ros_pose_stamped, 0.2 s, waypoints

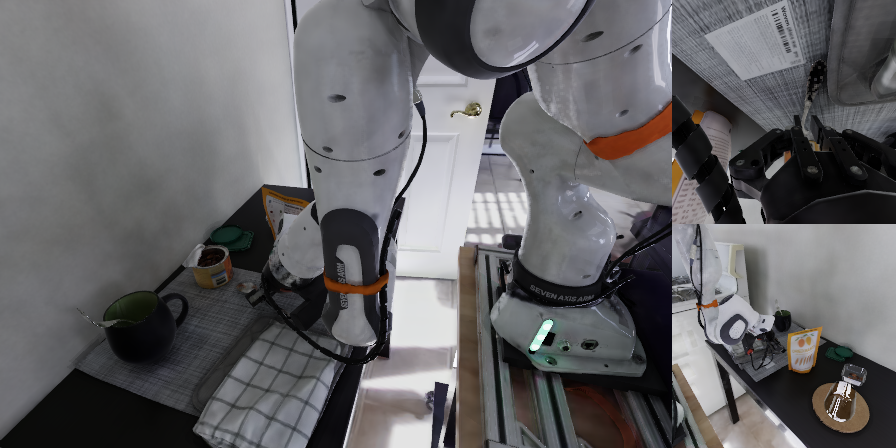R 511 50 24, 58 -23 -78, 36 93 0, 20. Camera 183 508 534, 28 -80 -54, -95 -31 -4
pose: {position: {x: 0.5107, y: 0.0499, z: 0.0239}, orientation: {x: 0.174, y: 0.928, z: -0.061, w: 0.323}}
gripper: {position: 0.0202}

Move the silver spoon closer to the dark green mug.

pose: {position: {x: 0.5082, y: 0.0492, z: 0.0232}, orientation: {x: 0.173, y: 0.930, z: -0.063, w: 0.319}}
gripper: {position: 0.0201}
